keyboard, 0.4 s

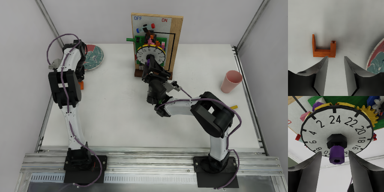R 23 711 585, 11 -3 99, -42 90 8, 56. L -385 905 637, -50 86 -1, -15 -8 98, 32. Camera 962, -1 87 50, 100 1 0

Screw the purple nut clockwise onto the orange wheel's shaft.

R> a2 f1 s1 k4 e1 l35 x1 L> x1
